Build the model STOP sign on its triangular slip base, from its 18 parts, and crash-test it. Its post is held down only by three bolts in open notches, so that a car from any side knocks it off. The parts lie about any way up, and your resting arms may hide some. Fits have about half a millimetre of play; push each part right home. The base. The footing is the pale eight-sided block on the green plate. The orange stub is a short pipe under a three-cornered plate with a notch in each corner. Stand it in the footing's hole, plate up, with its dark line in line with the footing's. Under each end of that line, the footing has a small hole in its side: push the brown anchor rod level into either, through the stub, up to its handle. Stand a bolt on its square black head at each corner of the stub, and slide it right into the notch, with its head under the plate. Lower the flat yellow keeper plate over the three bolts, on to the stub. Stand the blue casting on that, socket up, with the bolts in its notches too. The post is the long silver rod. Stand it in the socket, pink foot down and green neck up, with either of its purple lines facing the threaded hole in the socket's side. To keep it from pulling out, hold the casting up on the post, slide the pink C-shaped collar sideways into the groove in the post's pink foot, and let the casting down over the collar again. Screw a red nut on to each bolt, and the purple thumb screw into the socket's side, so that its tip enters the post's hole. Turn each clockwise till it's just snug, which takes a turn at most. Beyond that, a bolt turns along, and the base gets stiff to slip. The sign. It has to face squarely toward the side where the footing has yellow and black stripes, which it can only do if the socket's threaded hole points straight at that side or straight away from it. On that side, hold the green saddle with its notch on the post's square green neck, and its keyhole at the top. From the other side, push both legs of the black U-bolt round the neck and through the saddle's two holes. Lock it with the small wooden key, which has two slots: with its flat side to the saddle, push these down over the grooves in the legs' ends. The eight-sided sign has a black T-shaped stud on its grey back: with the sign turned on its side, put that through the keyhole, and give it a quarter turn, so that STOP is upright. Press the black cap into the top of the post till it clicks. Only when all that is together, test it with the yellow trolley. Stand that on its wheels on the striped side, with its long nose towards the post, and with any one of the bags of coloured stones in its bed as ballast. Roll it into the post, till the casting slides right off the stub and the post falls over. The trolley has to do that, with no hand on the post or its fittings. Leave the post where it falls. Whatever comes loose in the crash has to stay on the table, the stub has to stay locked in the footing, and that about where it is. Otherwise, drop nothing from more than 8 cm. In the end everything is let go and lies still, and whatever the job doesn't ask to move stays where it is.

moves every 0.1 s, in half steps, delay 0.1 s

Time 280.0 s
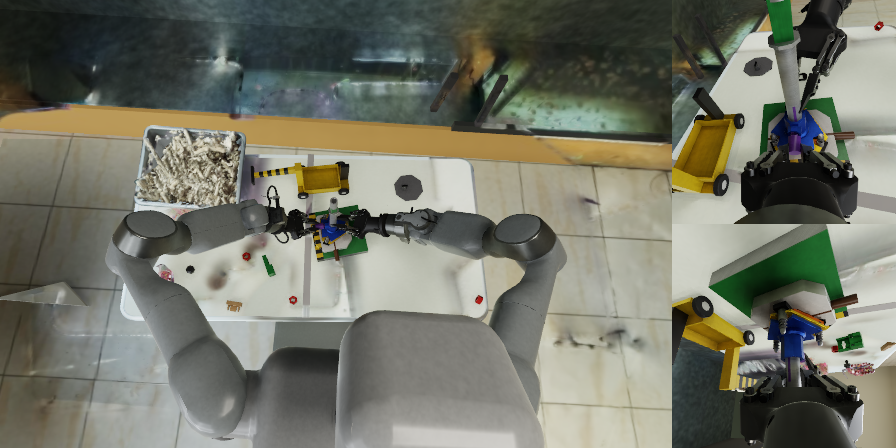C572 R499819354416549522475501403022e603707304 L490828356563574521516514402019e404702302

R497500495 L498500496542500508490
R498502496 L499500498545500508490
R498502496 L499500498545500508490e504516498
R498502496 L499500498544500507490e510524502
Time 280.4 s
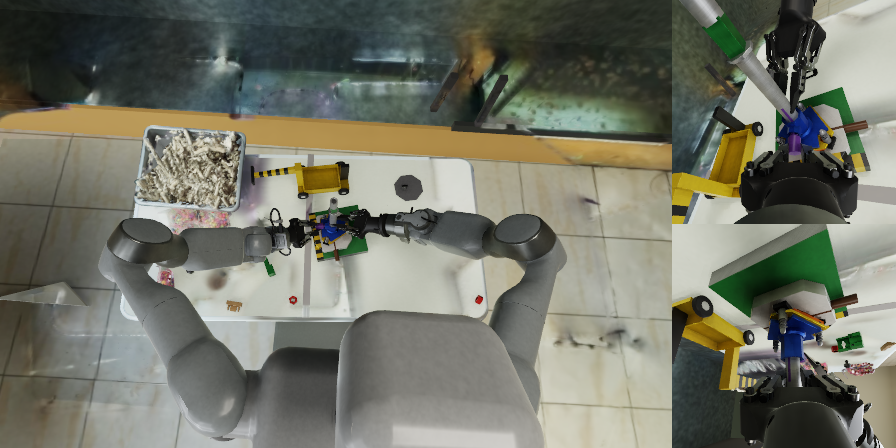C572 R499819354416549522475501403022e603707304 L490827355559567544515545412019e402704299

R500502496 L499500498544500507490
R500502496 L502500499544500507490
R500502496 L500500500545500508490
R500502496 L501500502545500508490
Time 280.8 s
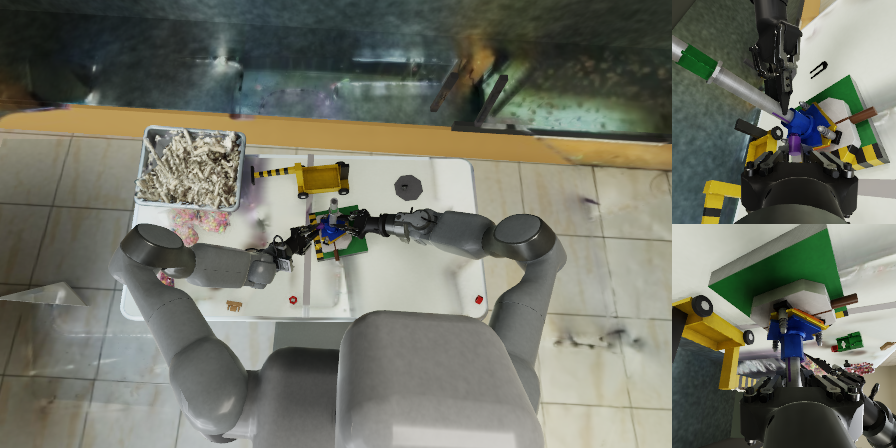C572 R499819354416549522475501403022e603707304 L490827355556552564512572431018e404711298

R500502496 L501500502544500507490
R500502496 L499500503547502507490
R500502496 L500500504547502507490
R500502496 L500500504547500507490
